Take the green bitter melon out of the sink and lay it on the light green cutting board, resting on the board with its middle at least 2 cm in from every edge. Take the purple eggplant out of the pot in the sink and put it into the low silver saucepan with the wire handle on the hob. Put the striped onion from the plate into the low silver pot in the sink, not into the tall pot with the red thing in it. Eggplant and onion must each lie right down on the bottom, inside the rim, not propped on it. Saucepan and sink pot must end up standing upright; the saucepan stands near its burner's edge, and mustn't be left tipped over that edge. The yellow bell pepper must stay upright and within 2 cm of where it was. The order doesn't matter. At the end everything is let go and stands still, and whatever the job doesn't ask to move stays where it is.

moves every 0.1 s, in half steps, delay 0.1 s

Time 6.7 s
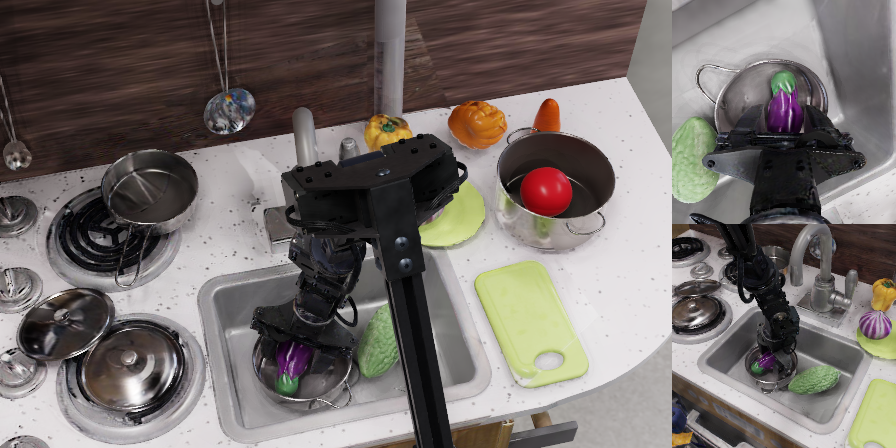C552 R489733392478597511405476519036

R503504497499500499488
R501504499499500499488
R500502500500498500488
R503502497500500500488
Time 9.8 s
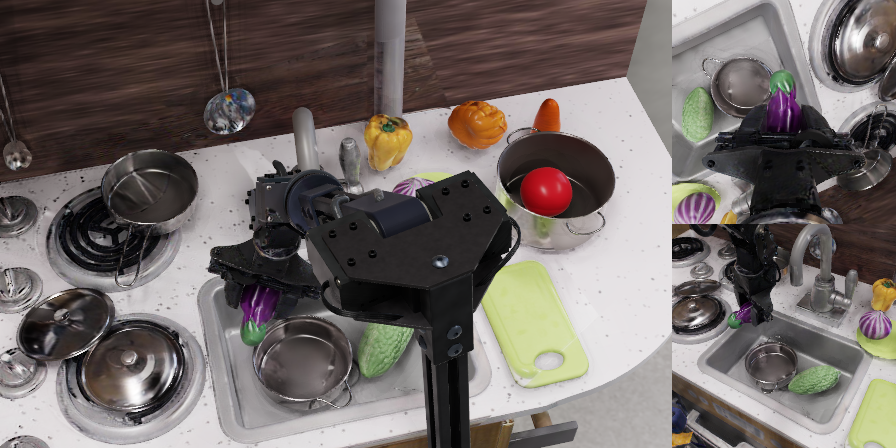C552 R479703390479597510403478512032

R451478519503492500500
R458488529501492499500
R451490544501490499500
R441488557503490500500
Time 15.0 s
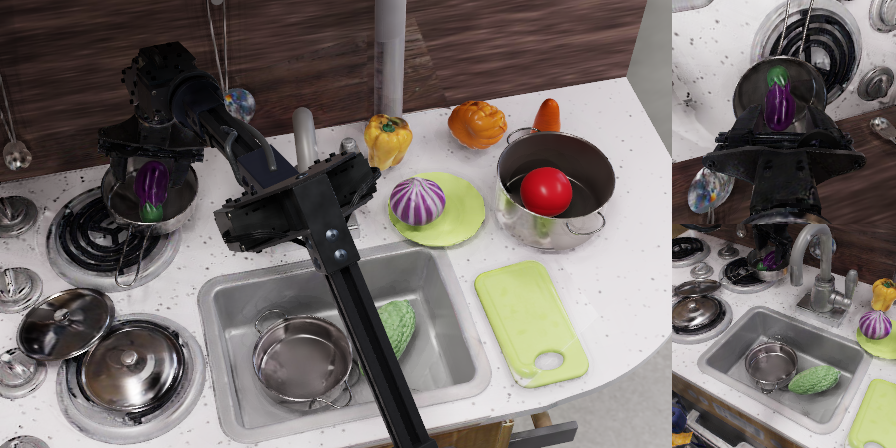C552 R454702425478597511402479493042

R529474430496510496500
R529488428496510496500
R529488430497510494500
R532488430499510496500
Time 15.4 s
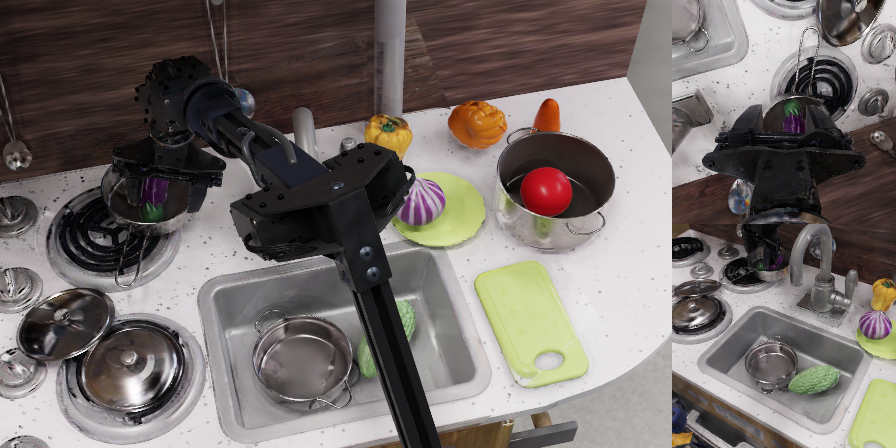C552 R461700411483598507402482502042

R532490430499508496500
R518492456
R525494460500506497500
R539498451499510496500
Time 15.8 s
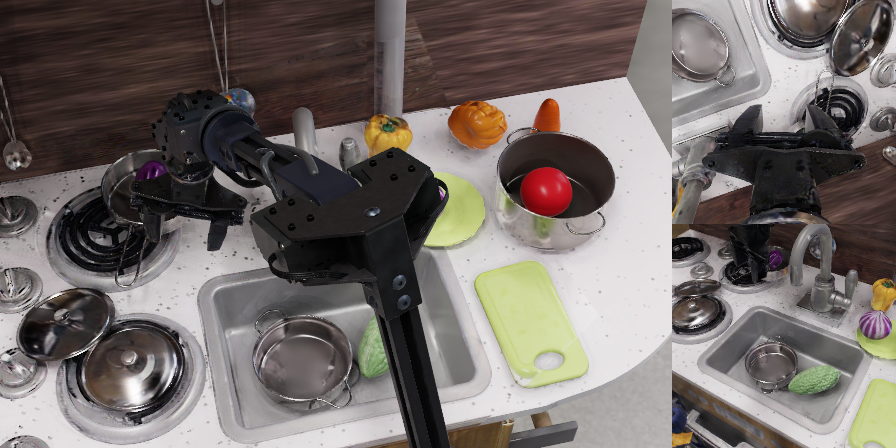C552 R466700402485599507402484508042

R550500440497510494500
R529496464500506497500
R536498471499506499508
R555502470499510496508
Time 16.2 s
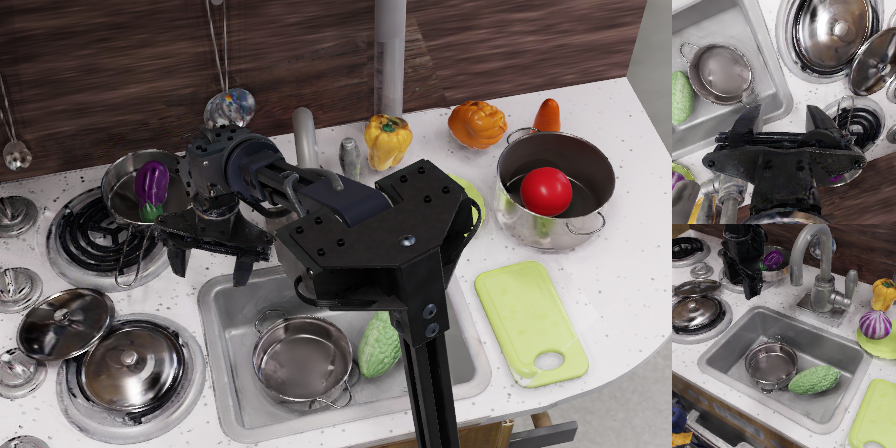C552 R473700393488599506402487512044

R569504461497514494505
R542500477500508497500
R545504485500508497500
R559510485499510496500
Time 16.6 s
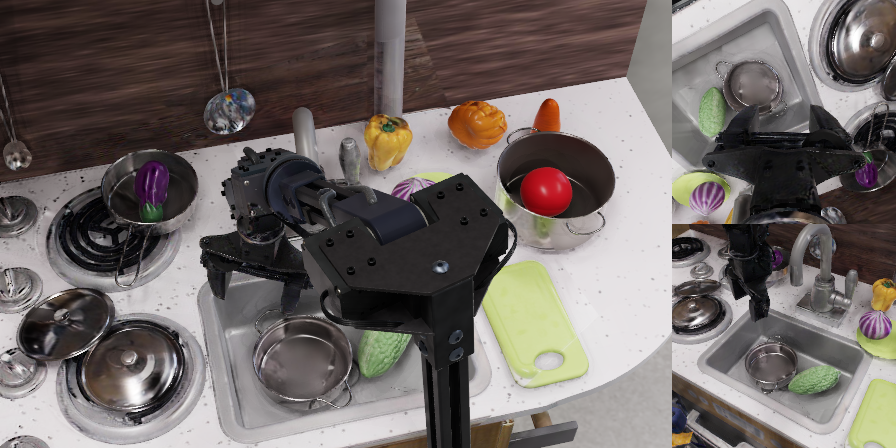C552 R483702388490599505403489520049

R575514481497512494500
R548506488500508497500
R544510504500508497500
R555518518499510496500
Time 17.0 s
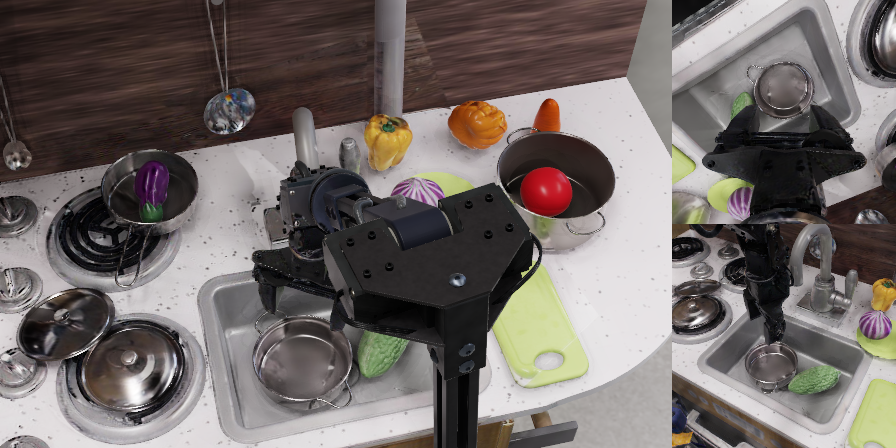C552 R494704387493600505404492526049

R570528520494514494500
R545520511496508496500
R536520518499508496500
R536524526499508496500
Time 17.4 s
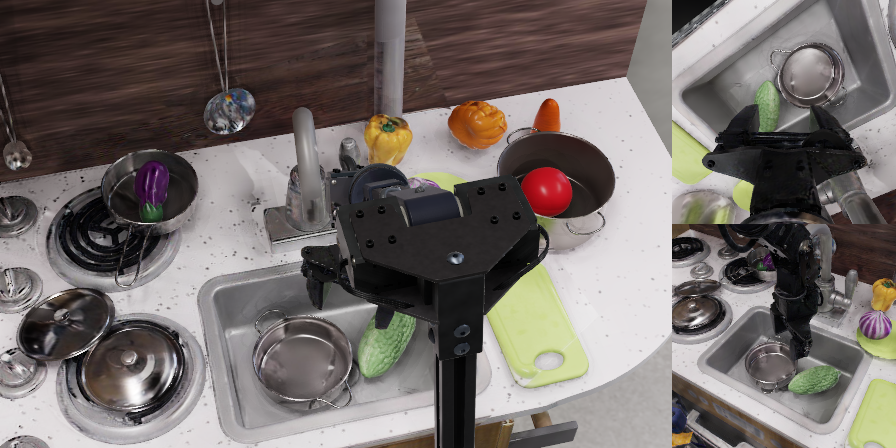C552 R504708389496600503406495533049

R538528524496508496500
R534522525497506497500
R524514521500504497500
R514514514500504497500
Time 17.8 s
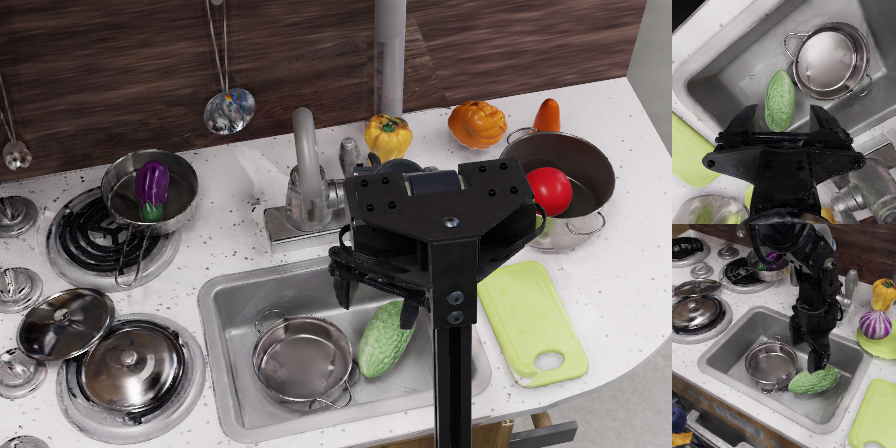C552 R510713393498600500407498538049

R507518507
R504518504501502499500
R503514506501504499500
R503512503
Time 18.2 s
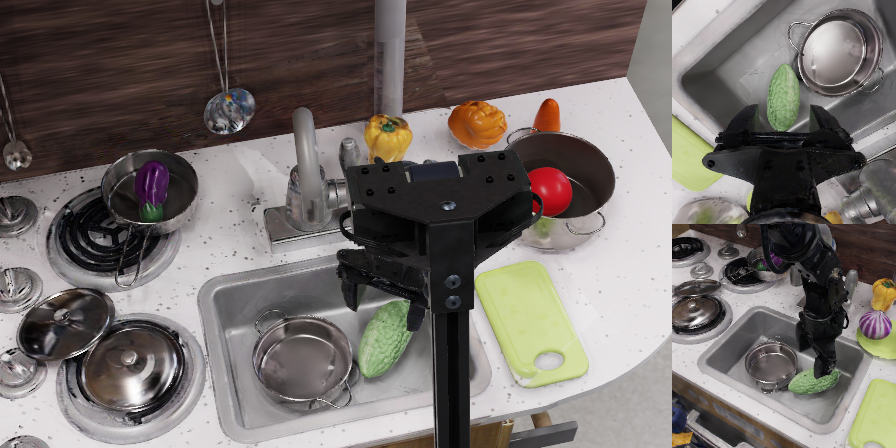C552 R511717394498600500408498538049

R504514504499502499500
R504514504
R504508504
R501502504
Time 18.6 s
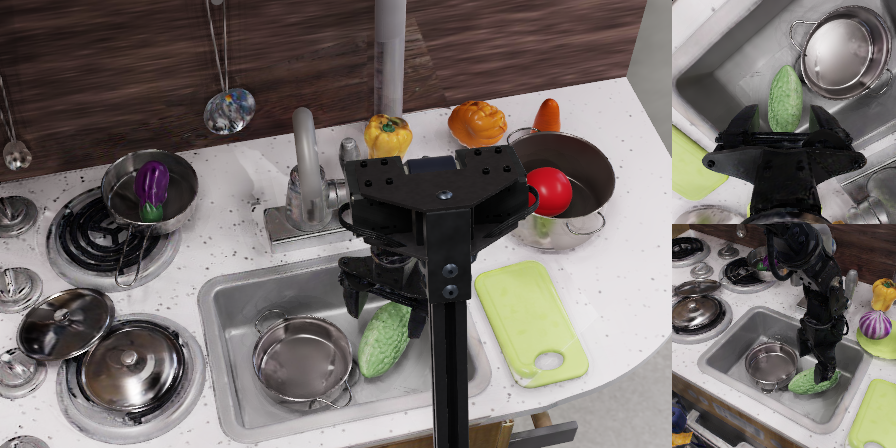C552 R512719394499600499408499539049

R501498504
R501498504
R501500504
R501498504
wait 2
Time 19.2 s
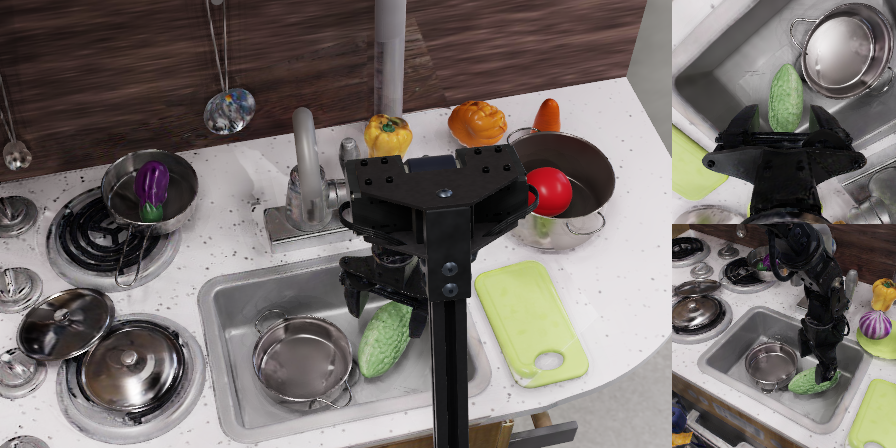C552 R512719395499600499408499539049

hold
R496520501501502499500
R490540502
R491550497
R493548496
R494536497
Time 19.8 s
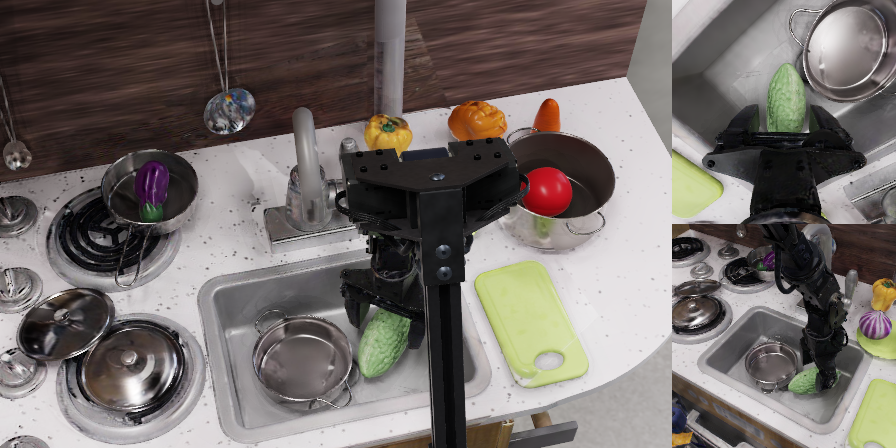C552 R512727395500600501409500541049

R494526497
R494514497497500500494
R494504497497500500494
R493500499499500501488
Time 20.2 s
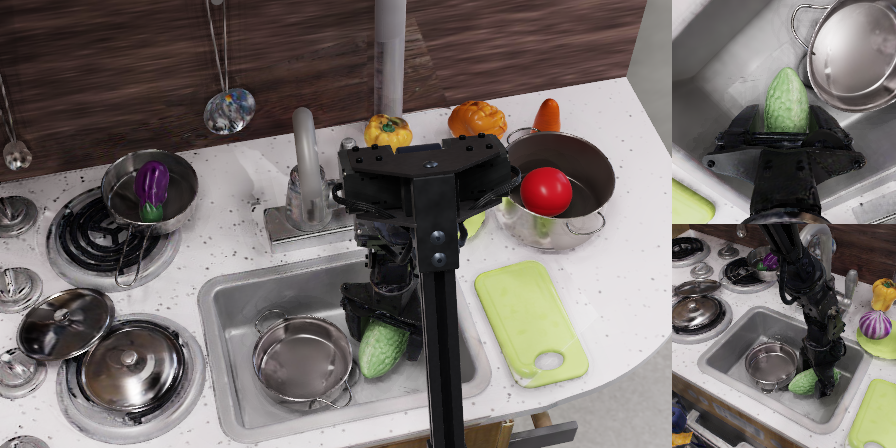C552 R512731395500600500409500541044

R494500497499500501488
R496500499500498500488
R496500499500498500494
R494500497499500501494
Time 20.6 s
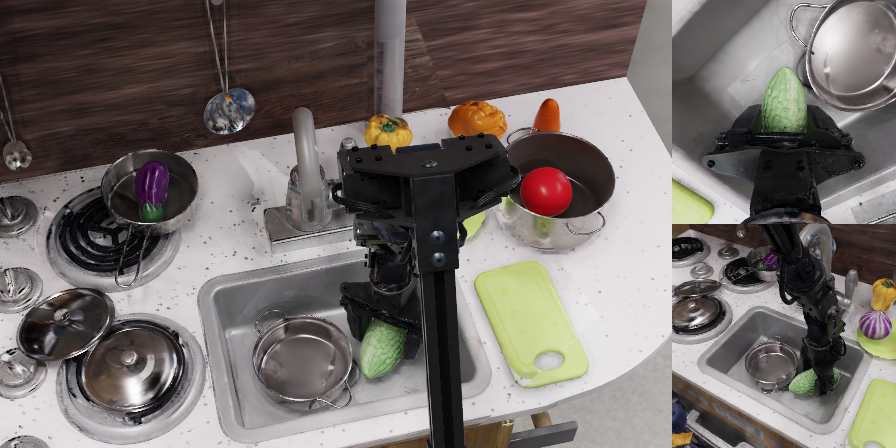C552 R512731395500600500409500541043

R496482496499500501494
R500462494500498500504
R501446493
R503430494
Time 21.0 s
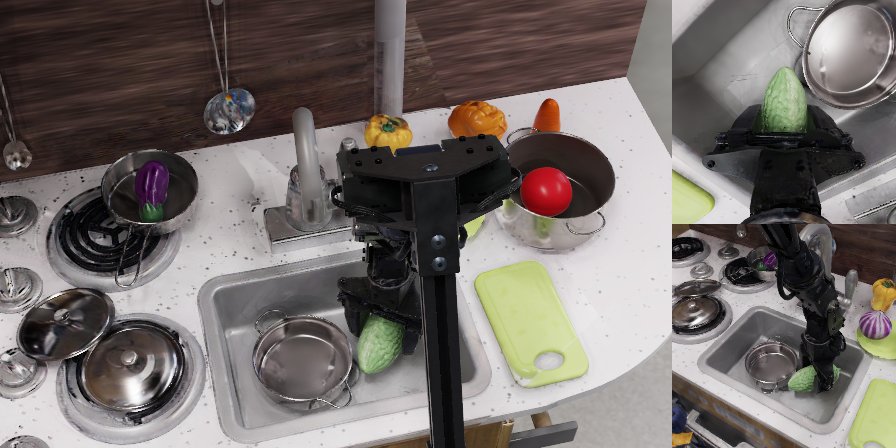C552 R511725396500600501408499540043

R503436494
R506446491
R506470491
R504488493
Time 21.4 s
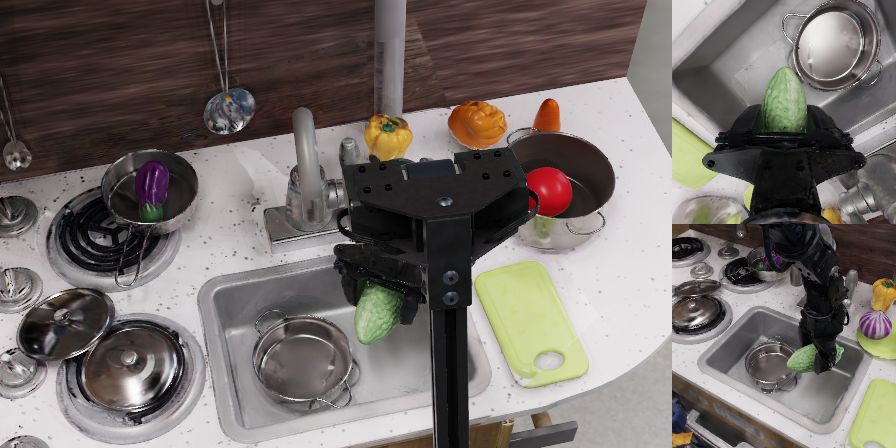C552 R510715396499600503408498539043

R506498491
R506500491
R506500491
R506498491
R504498496
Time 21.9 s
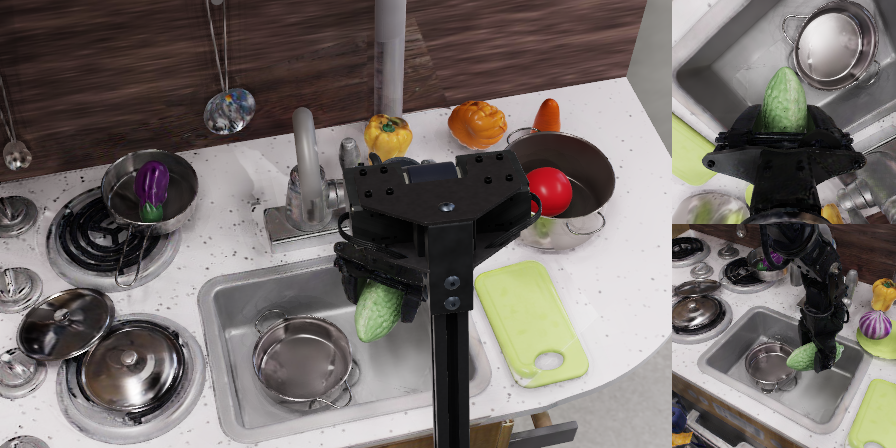C552 R510715395499600502408498539043

hold
hold
hold
hold
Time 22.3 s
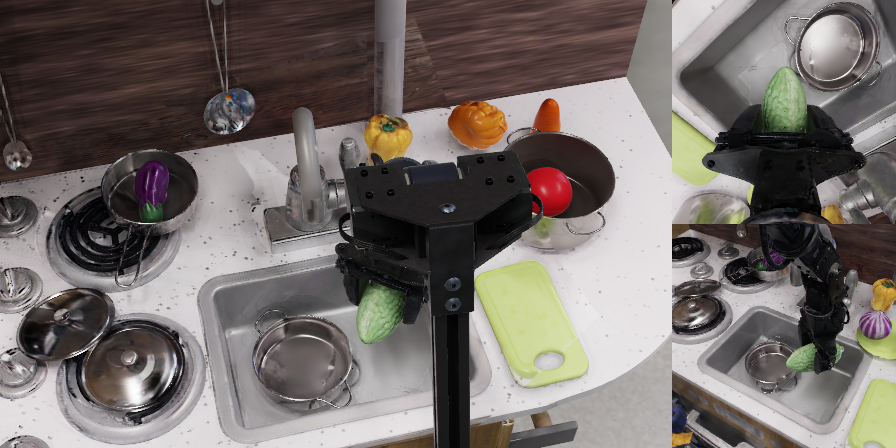C552 R511715395499600502408499540043

hold
R506480503500494500500
R511460506500486500500
R535454510503478500500
R555456509503474500500
R551468508503484500500
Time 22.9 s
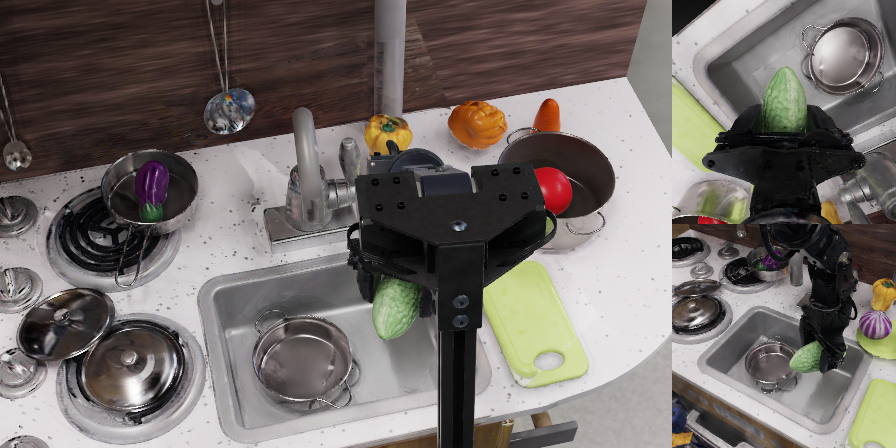C552 R517709393500600498404500527043

R554482508504486501500
R565492505503478500500
R571494505503484500500
R571494502503484500500
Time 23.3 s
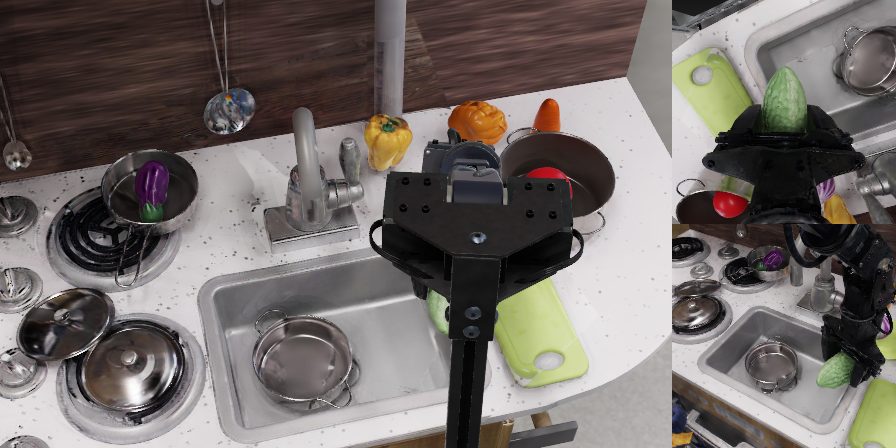C552 R529706393500600499401500514043

R565496502503484500500
R557498502501488501500
R541500504501490501500
R528510505503494500500
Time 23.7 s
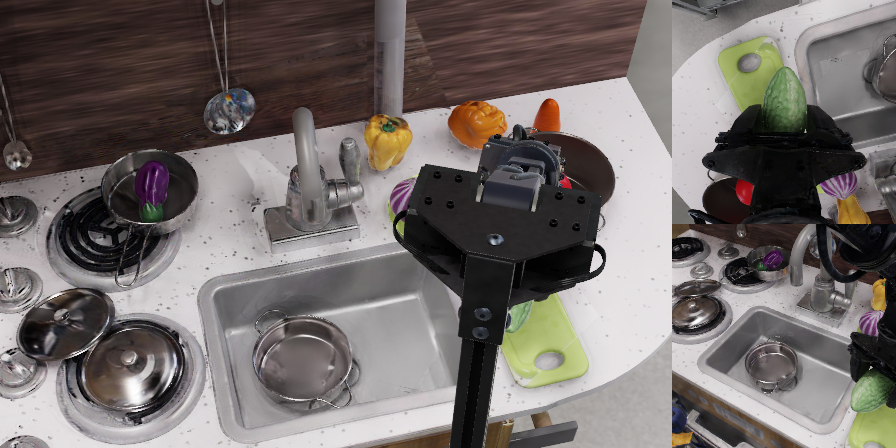C552 R540705392500600500400500503043

R523518505
R518518507500496500500
R517516508
R513512510
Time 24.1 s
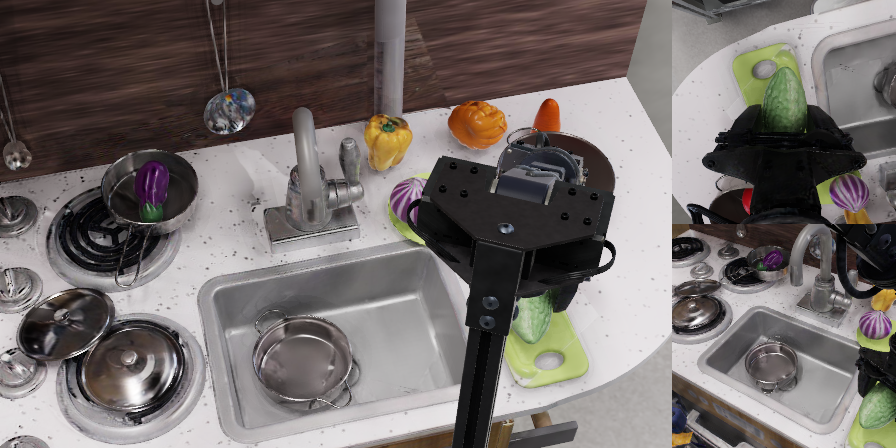C552 R543708391499600497400499500043

R507512510
R504512513506498500500
R503516511
R503518508
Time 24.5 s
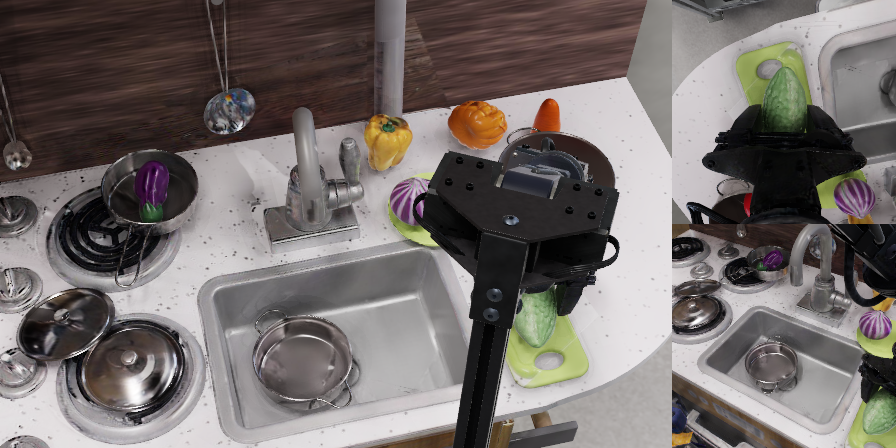C552 R544710391500600498400499499043

R501512507
R501506507
R503504508
R501504507
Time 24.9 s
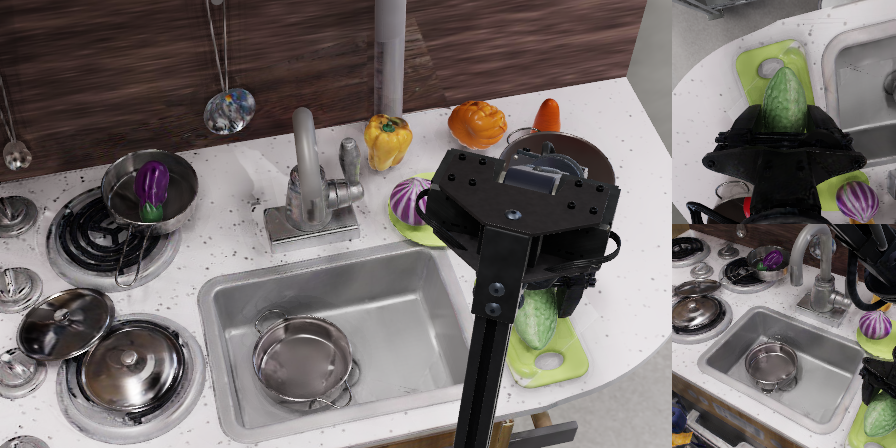C552 R544711392500600498400500499043

R501504507
R503502506
R501500504
hold
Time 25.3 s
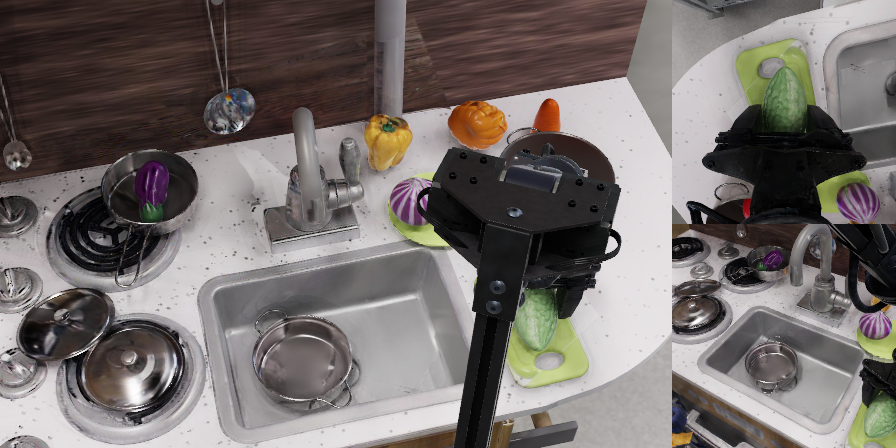C552 R544711392500600499400500498043

hold
R500500503501500499514
R501500501501500499508
R500500500500500500506
hold
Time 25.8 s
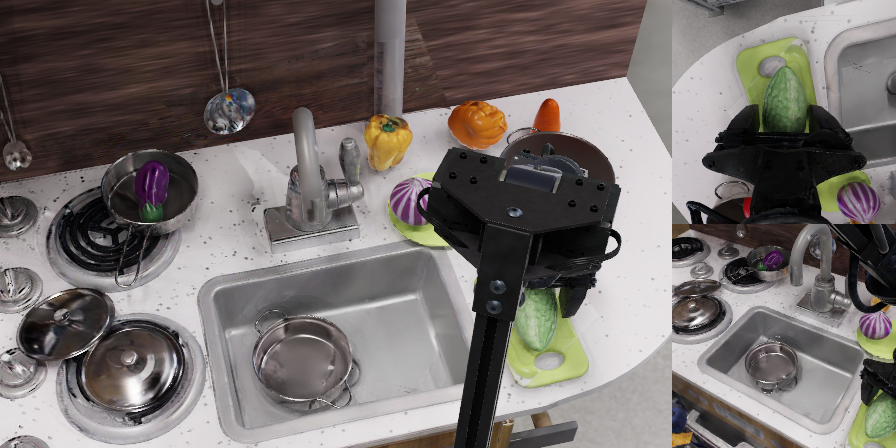C552 R545711392500600499400500498049

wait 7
R499476499
R499454499
R493450504499508499500
R489452514501516499500
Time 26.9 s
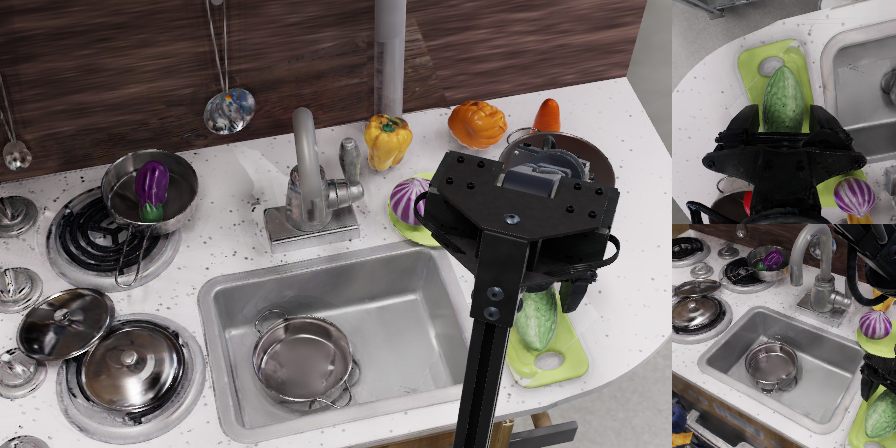C552 R544706392500600499400500501049

R482470519500524500500
R478480523500530500500
R473486527499534499500
R472490529499534499500
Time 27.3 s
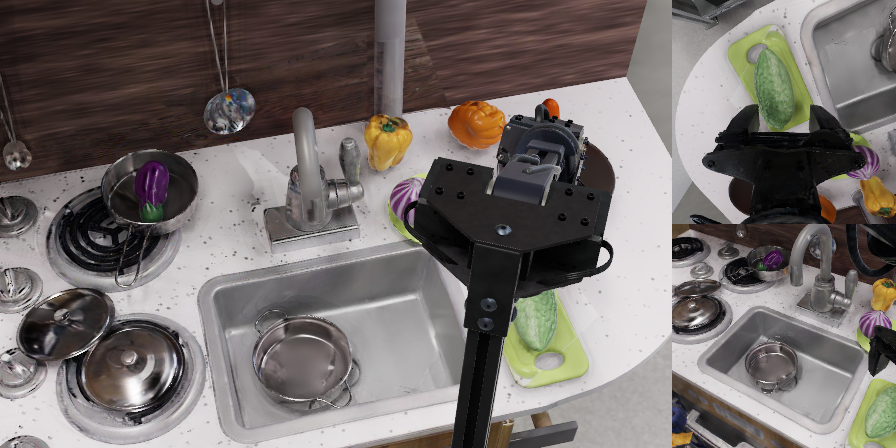C552 R541701397500600501403499525049

R472490529500532500500
R472496523497532500500
R472494526497534500500
R472496526497534500500
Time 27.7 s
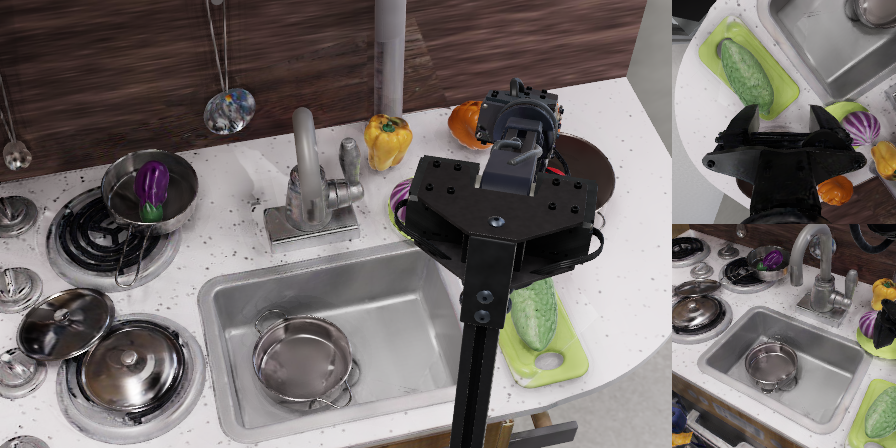C552 R536699403500600502413499550049

R472494526497534500500
R472494523497534500500
R472494526499532499500
R472496526497532500500
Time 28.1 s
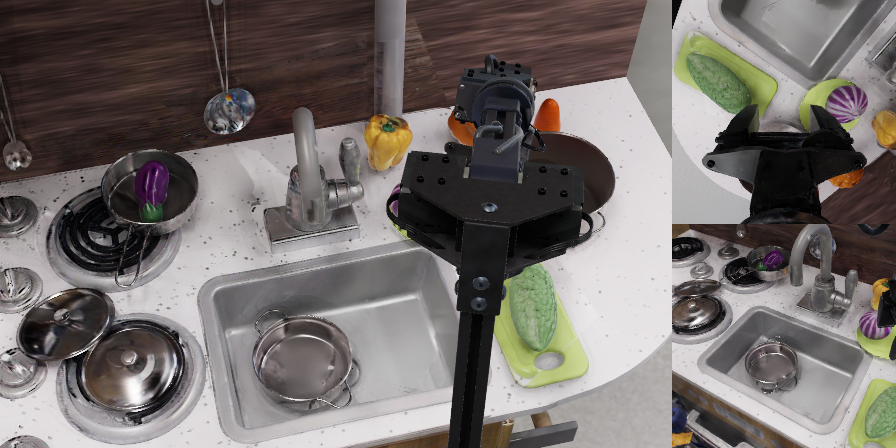C552 R531698409499600502430498571049

R472496526497532500500
R472494526497534500500
R472494526497536500500
R472496526499534499500
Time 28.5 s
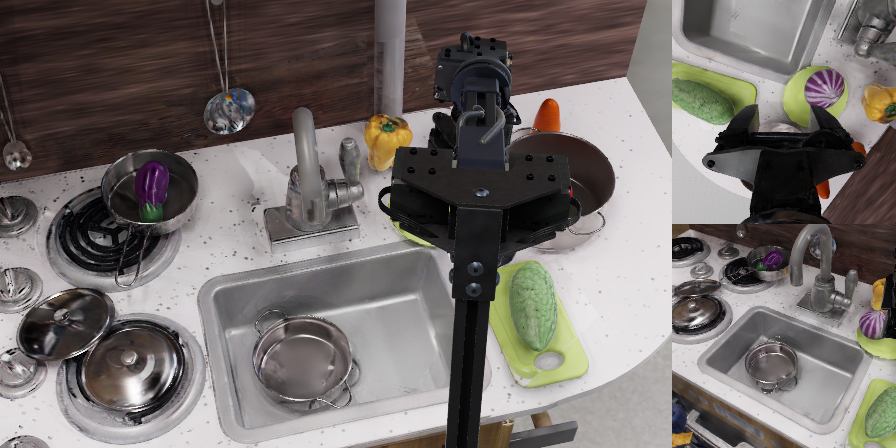C552 R527696415499600502452498588049

R472496526499534499500
R472494526497534500500
R473498522496532499500
R478502520497532500500
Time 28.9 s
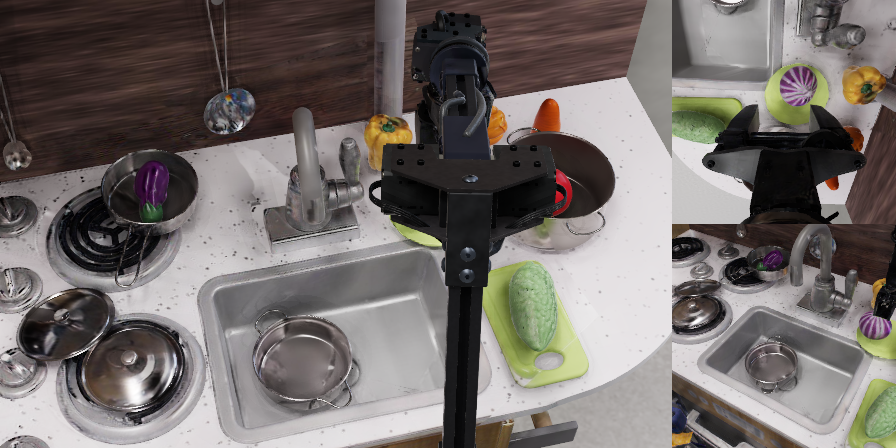C552 R522695421499600502477497597049

R485504510497518500500
R489510506499520499500
R489514506499528499500
R490514504497518500500
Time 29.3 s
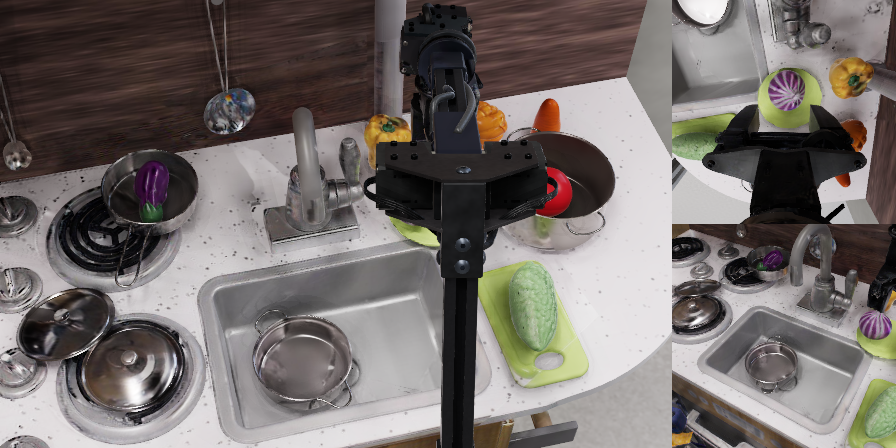C552 R520697423499600502496498600049

R493514501497512500500
R497514500499516499500
R496516499499516499500
R494516500499514499500
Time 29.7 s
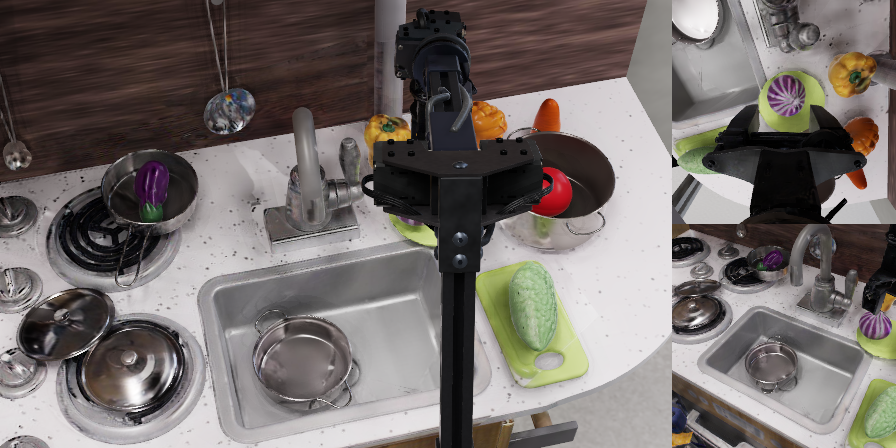C552 R519699423499600500507500600049

R494516500499510499500
R496510499
R499506499
R499504499
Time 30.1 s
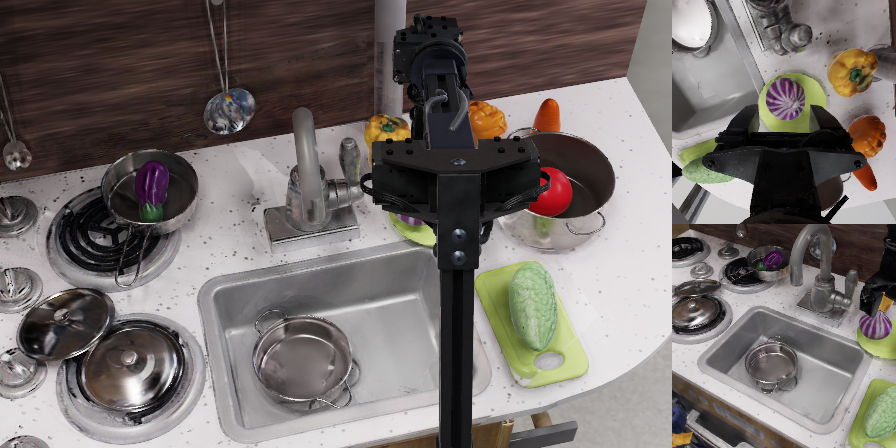C552 R519700424499600500511500599049

hold
R499504499
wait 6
R500512497
R501526496
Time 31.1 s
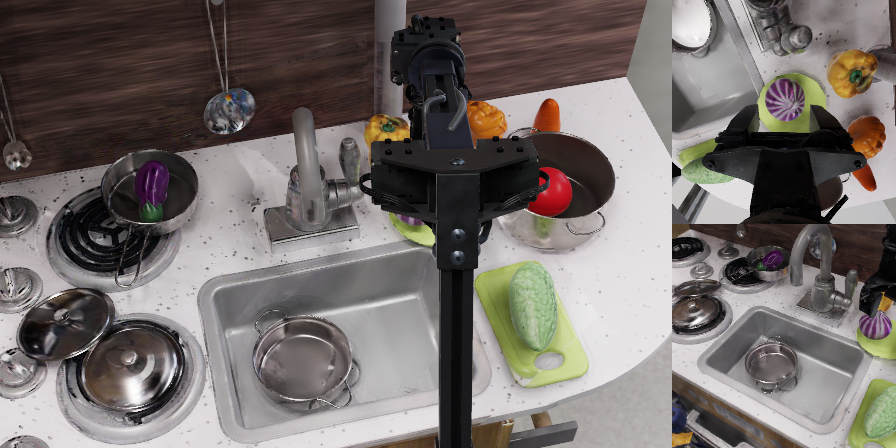C552 R519701424500600502511498599049

R500520497
R500522494
R499522496
R499520496
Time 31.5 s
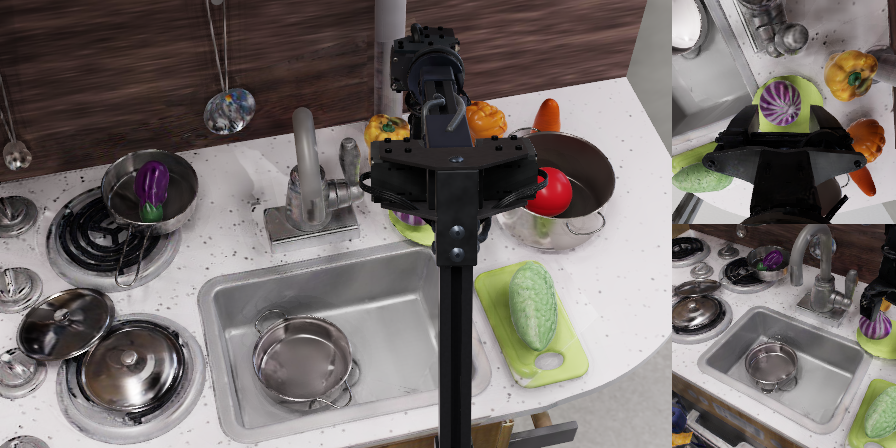C552 R519704425500600502511498599049

R500518494
R499518496
R499518496
R500516494
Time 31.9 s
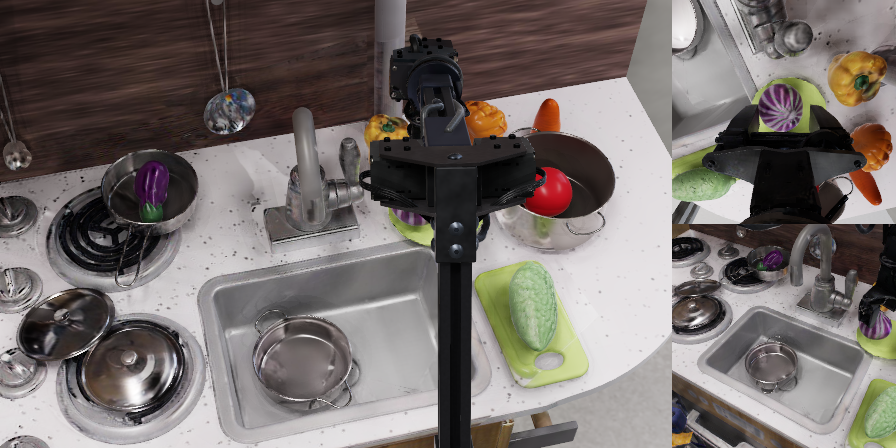C552 R519707425500600502511498599049

R499516496
R499510496500502500495
R499506496500500500495
R499502496499500501495
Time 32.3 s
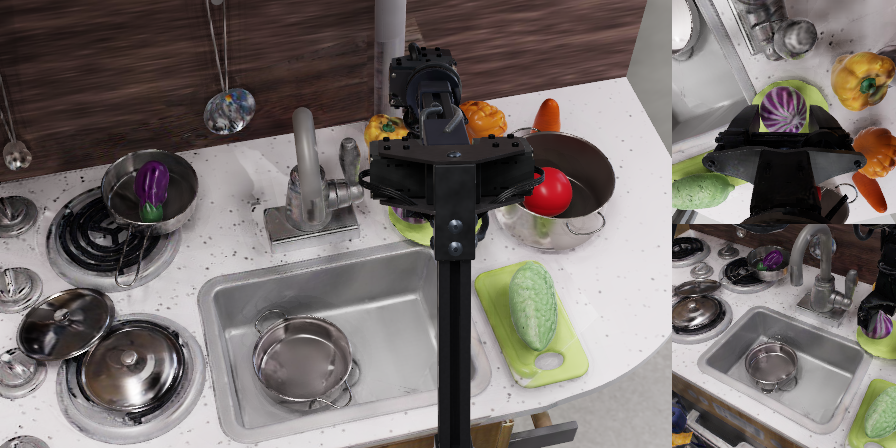C552 R519709425500600503512497599046

R499500496497500500495
R501502496497500500495
R500502497499500501495
R500500497500500500508
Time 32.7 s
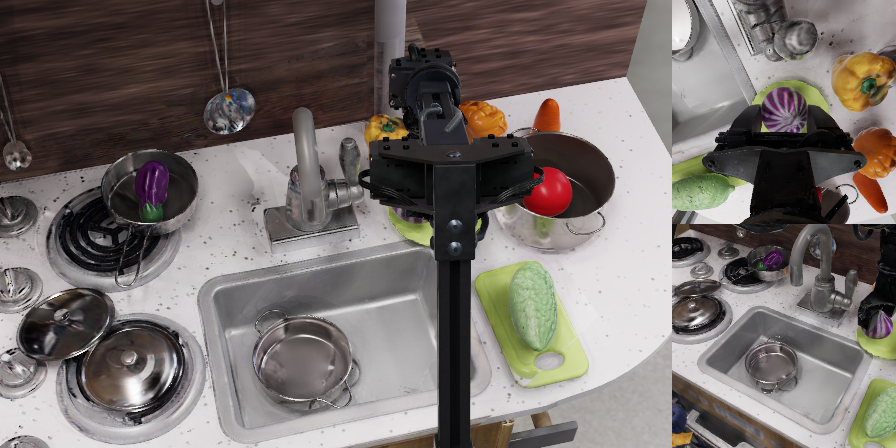C552 R519709425500600503512497599044

hold
hold
hold
R500500497500500500514
R500500497500500500506
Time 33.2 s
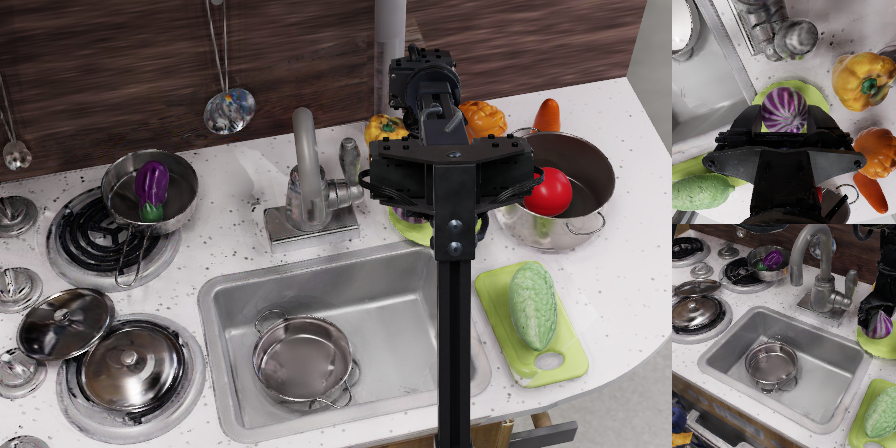C552 R519709424500600503512497599046

hold
hold
hold
hold
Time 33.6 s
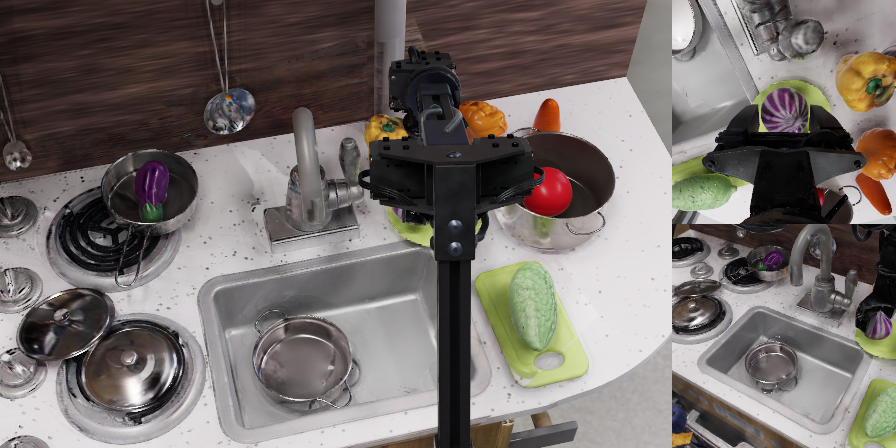C552 R519710424500600502512498599049

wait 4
R501504501
R504508501
R506506500500500500495
R504506499497500500495
R501504499497500500495
